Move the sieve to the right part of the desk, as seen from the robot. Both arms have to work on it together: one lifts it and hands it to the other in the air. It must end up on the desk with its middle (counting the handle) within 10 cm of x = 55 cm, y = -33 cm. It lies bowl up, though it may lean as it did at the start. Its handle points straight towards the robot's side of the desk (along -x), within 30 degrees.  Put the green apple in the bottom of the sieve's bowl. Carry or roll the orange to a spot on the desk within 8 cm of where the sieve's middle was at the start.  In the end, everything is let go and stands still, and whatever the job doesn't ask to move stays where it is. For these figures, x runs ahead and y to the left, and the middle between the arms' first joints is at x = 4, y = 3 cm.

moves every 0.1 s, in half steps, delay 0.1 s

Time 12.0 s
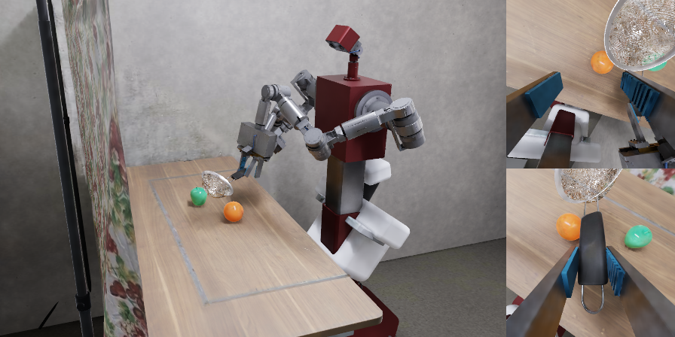C520 R488674710452576456424489564030e517657792 L497658668477597501433483572073e552614626

R456518618493540508490e561544578 L491524507481548523500
R458520619493540508490 L487540512482548521500e515558495
R458520619491538507490 L485564518482548521500e523578502
R458518619491538507490 L483580523482548521500
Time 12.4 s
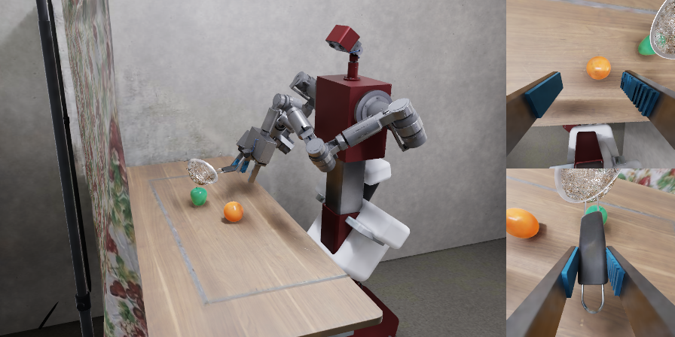C520 R479678735437571468446490583030e528664809 L494664670461592499467487593073e555624623

R459530615493538506490e575516573 L483590523482546521500
R461542611493536506490e586514566 L482594525484542520500e560618529
R474574580496526505490 L488576521489532513500
R482600553499516504490 L492554516492522510500
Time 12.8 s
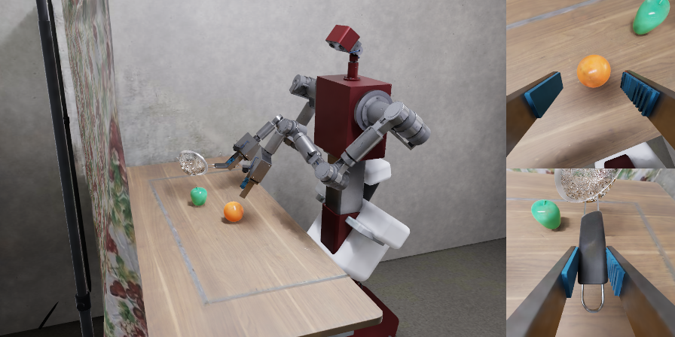C520 R471683756427566480468493595030e541667824 L490680674448586502498496600073e562642625

R495596524 L493526506495512507500e527536519
R499580508 L500510500
R500554500e528506500
R502534501e523506496 Le511512523
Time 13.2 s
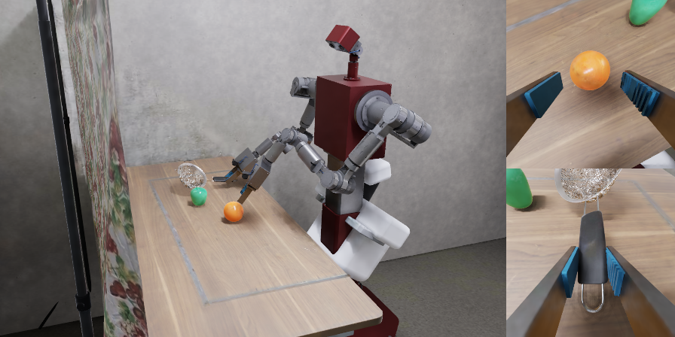C520 R468704763425565486475493597030e551666832 L489687676445583505509500600073e568650628

R503516499500500500515 Le511512523
R500502500500500500515
R500500500500500500506
hold
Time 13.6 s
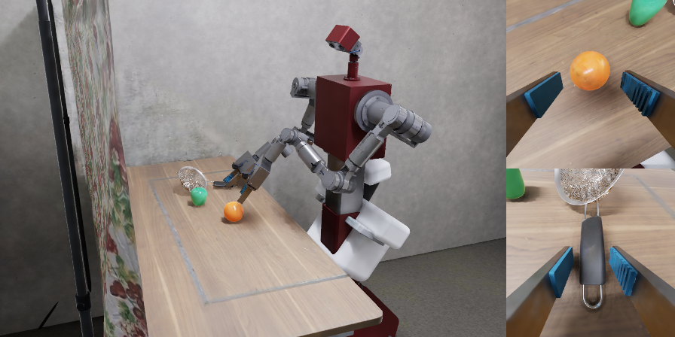C520 R468707763425564486475492597044e554666832 L489687677445583505509500600073e569651630

hold
hold
hold
hold
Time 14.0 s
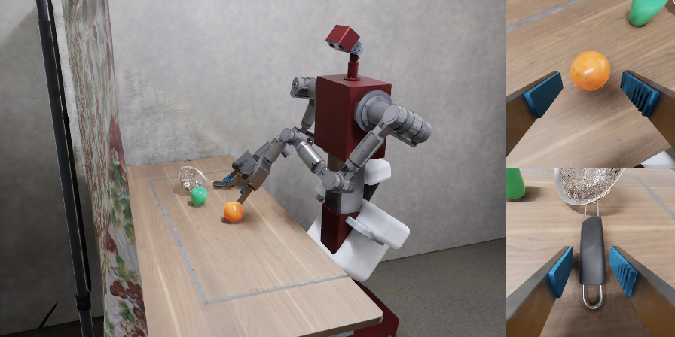C520 R468707763425564486475492597044e554666832 L489687676445583505508500600073e569651630

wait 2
R501474496 L491524501499498497500
R503446491501498498500 L481548499
R501420475500498494500 L481544499
R499402463499498491500 L483532500e512514519
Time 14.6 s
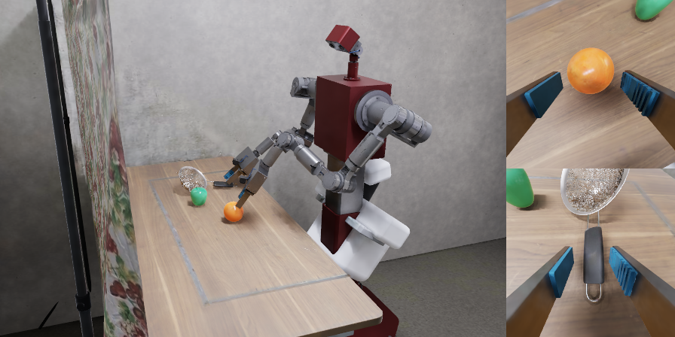C520 R469700761426566486474492596044e550667828 L487693676446584504508500600073e570652631

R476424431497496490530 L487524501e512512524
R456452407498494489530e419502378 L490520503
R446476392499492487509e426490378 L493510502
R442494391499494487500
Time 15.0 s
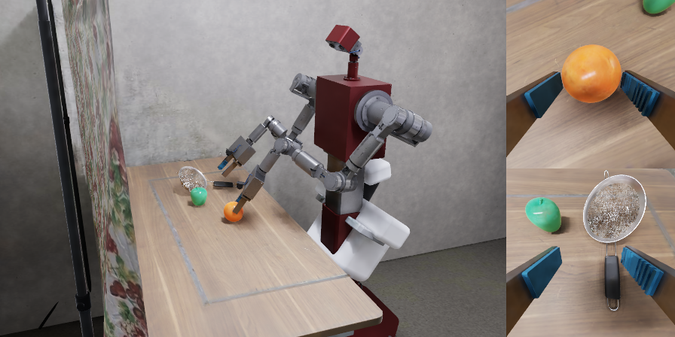C520 R463687746433572483471495595074e535668809 L484698676446584504508500600073e571653634

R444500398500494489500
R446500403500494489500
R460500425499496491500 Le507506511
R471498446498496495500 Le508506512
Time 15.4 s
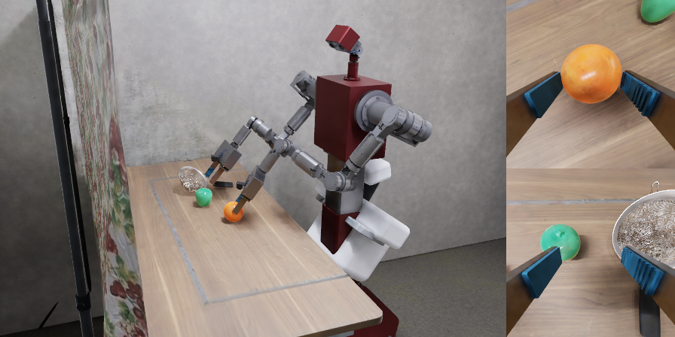C520 R452687726440577480467498594074e523662791 L484698677446584504508500600073e571654634

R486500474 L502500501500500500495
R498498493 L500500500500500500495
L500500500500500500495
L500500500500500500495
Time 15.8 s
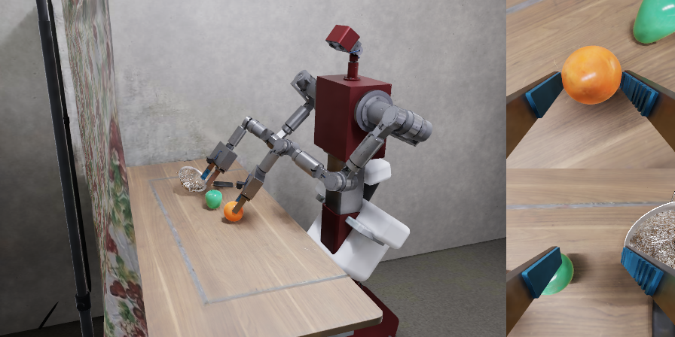C520 R449688721442579479465499594074e520659786 L484698677446584504508500600072e572654635

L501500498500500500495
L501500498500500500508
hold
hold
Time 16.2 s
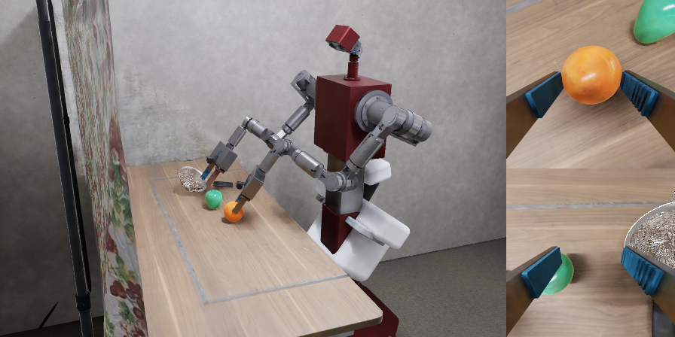C520 R449688721442579479465499594074e520659786 L484698677446584504508500600072e572654635

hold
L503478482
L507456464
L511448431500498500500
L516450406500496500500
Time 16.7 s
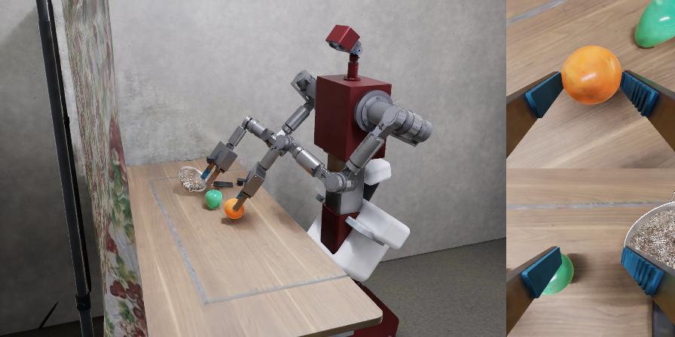C520 R449688721442579479465499594074e520659786 L484693673446584504508500600072e572654633

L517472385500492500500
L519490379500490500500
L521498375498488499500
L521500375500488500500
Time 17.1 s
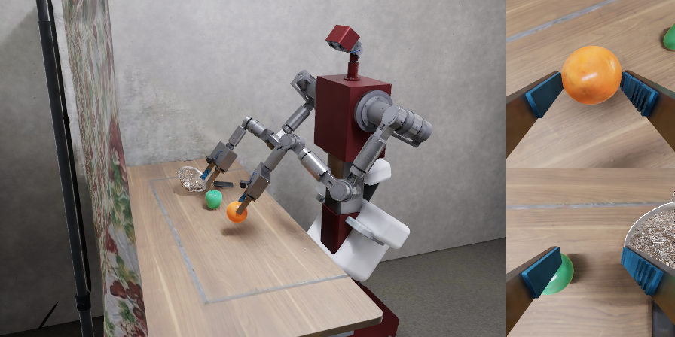C520 R449688721442579479465499594074e520659786 L488686647445584501502500600072e576656617

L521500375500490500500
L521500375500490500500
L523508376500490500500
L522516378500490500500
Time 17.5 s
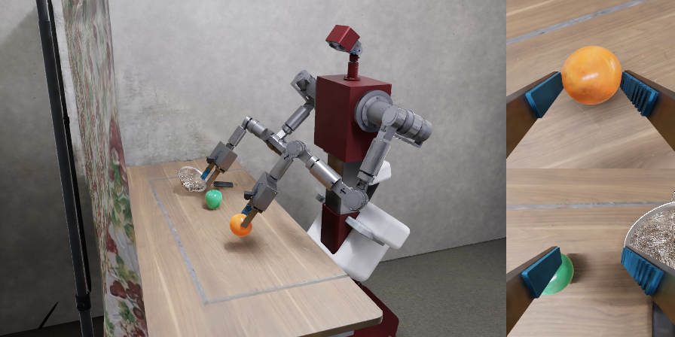C520 R449688721442579479465499594074e520659786 L493687621446584497495500600072e584658603

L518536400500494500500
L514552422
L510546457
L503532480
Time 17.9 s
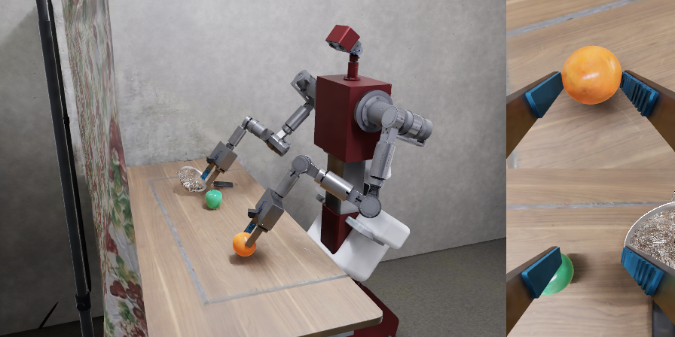C520 R449688721442579479465499594074e520659786 L496695602446584495491501600072e593659594

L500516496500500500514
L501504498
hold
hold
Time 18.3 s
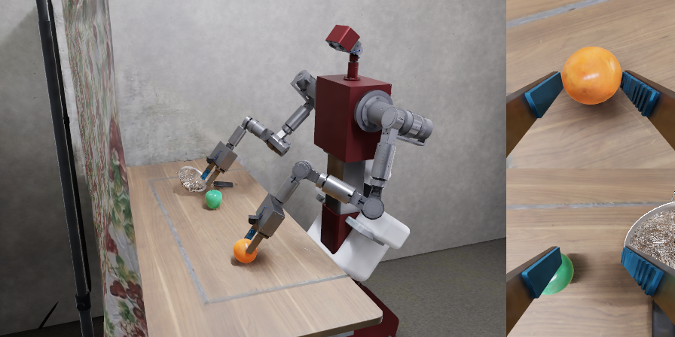C520 R449688721442579479465499594074e520659786 L497698600446584495491500600073e595660593

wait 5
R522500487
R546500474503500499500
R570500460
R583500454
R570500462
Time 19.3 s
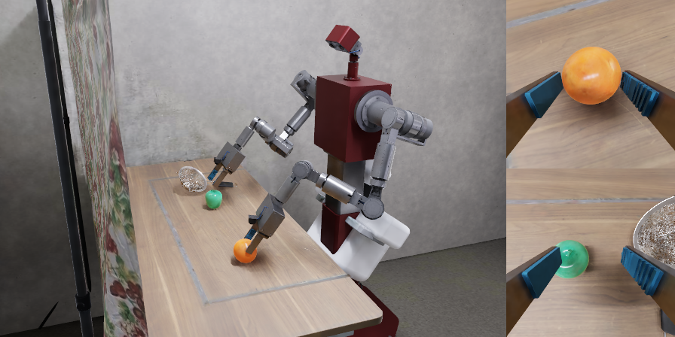C520 R457687716441579480466498594074e523660782 L497698601446584495491500600073e595660593

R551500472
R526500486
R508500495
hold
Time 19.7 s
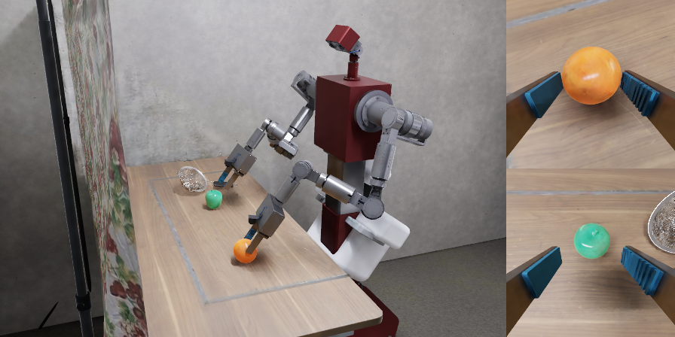C520 R469687710442579479465499594074e528662777 L497698601446584495491500600073e595660593

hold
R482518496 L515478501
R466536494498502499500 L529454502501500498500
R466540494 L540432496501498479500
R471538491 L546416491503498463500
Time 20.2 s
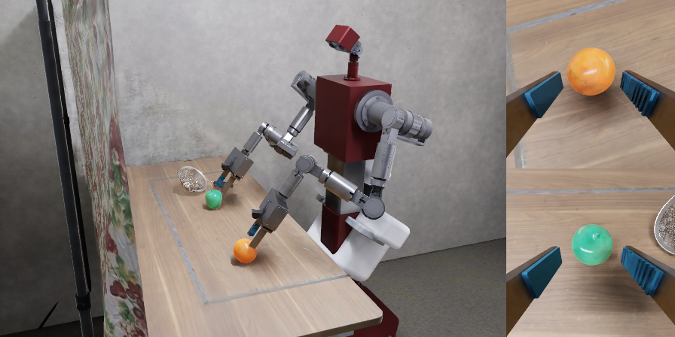C520 R465691708442579479465499594074e528662778 L501691600449586495491501600073e594657592

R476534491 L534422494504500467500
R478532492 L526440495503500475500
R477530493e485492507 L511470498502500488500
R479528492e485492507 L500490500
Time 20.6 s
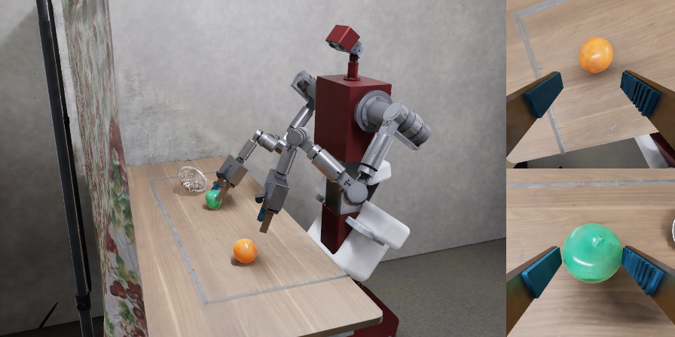C520 R460699707442579479466500594074e527662778 L508678599468595496491501600073e581645589

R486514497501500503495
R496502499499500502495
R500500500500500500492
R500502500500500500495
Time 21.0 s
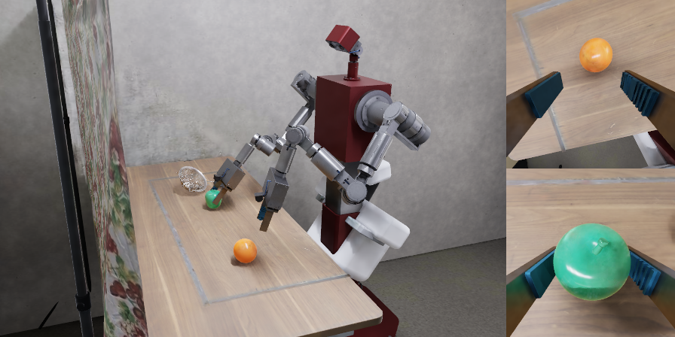C520 R458702706442579479466499594071e525661779 L508677599469595497490500600073e580644589

R500500500500500500495
R500500500500500500506
hold
hold
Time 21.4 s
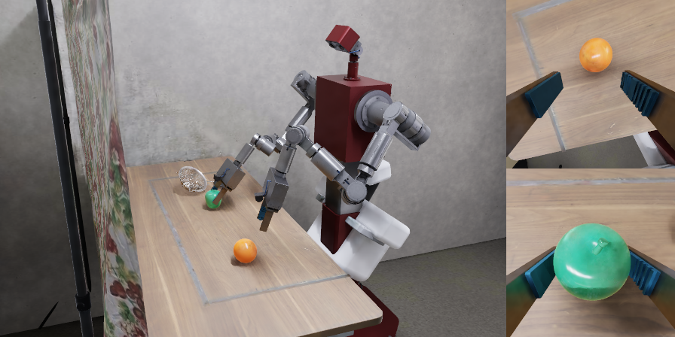C520 R458702706442579479466499594070e525661779 L508677599469595497490500600073e580644589

hold
R497474509501506496500
R491448518501512492500
R474440548502520490500
R463444576503524486500
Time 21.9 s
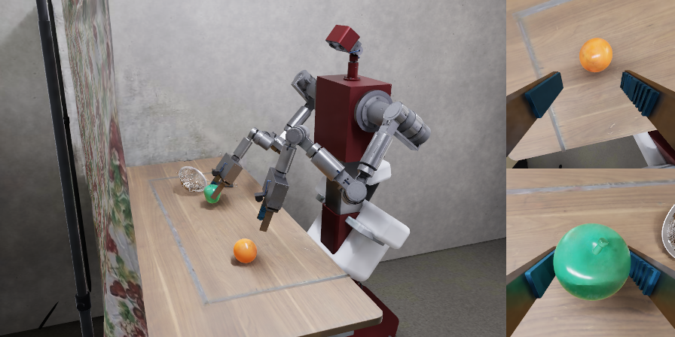C520 R456697709443580483471499596070e523659777 L508677599469595497491500600073e580644589

R452468595501524485500
R446492606501524485500
R445502612503524486500
R446500610503524486500
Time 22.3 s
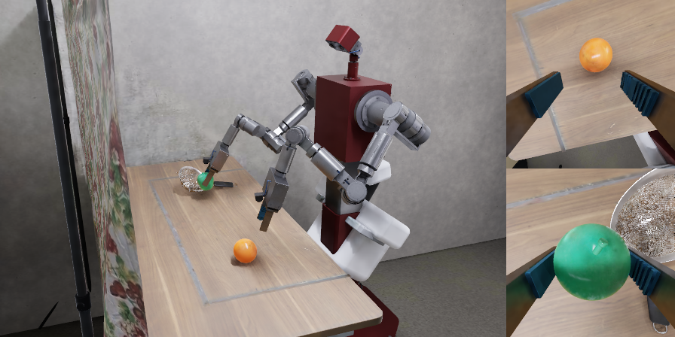C520 R446690730451587494490501599070e515653781 L508677599469595497491500600073e580644589

R445512595502520488500
R445524578501516492500
R455536552500508496500
R464542529
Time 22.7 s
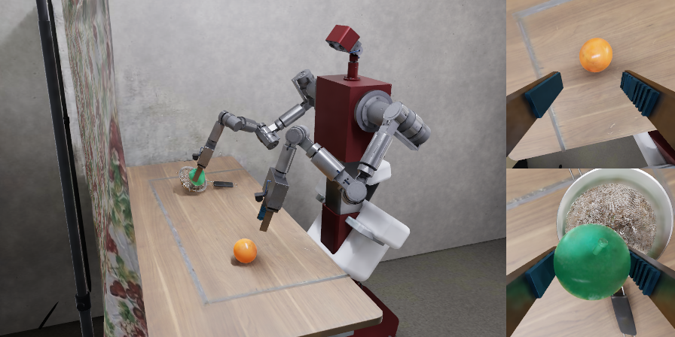C520 R435694749458591502503499600070e510650788 L508677599469595497491500600073e580644589

R475534516
R483524511
R492510505502500501514e505506493
Re505506493
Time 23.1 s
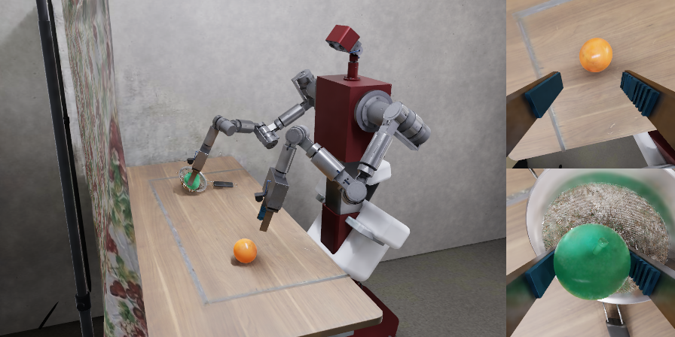C520 R429699753458591502503499600071e509650789 L508677599469595497491500600073e580644589

hold
hold
hold
hold
